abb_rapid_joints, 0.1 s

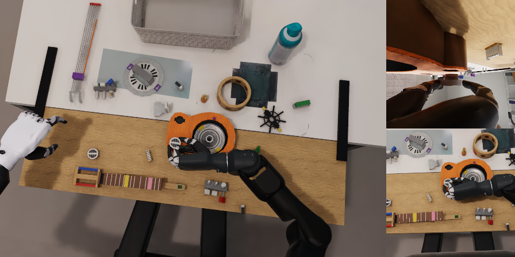R joints -53 -29 62 22 -119 -2 -54, 446 37 72, 62 61 -49, -70 71 1, 33, tips -17 92 168, -16 148 178, -33 104 137, -39 104 115, -53 104 115. L joints -17 61 -1 -20 19 7 -38, 406 333 175, 5 -52 -85, 91 -33 26, 60, tips 41 96 150, 42 176 145, 50 116 106, 63 116 91, 86 113 82. Camera 297 -33 1038, 20 3 -98, 14 -99 0
T_ROB_R: MoveAbsJ [-53.3,-29.2,62.0,21.7,-119.5,-2.0,-54.4], vmax, fine, tool0;
T_ROB_R: g_MoveTo 32.6;
T_ROB_R: Set_thumb [-16.8,91.9,168.0];
T_ROB_R: Set_index [-15.9,147.7,177.9];
T_ROB_R: Set_middle [-33.4,104.2,136.6];
T_ROB_R: Set_ring [-38.9,104.4,115.3];
T_ROB_R: Set_little [-53.4,104.1,114.8];
T_ROB_L: MoveAbsJ [-16.9,60.6,-0.7,-20.4,19.2,6.9,-37.5], vmax, fine, tool0;
T_ROB_L: g_MoveTo 60.0;
T_ROB_L: Set_thumb [41.3,96.2,150.5];
T_ROB_L: Set_index [42.2,176.2,145.2];
T_ROB_L: Set_middle [50.0,116.5,106.4];
T_ROB_L: Set_ring [62.6,115.8,91.1];
T_ROB_L: Set_little [85.5,113.3,82.0];

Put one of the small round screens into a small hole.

T_ROB_R: MoveAbsJ [-53.1,-29.0,62.1,22.2,-119.3,-2.0,-54.7], vmax, fine, tool0;
T_ROB_R: g_MoveTo 0.0;
T_ROB_R: Set_index [-15.9,147.6,177.9];
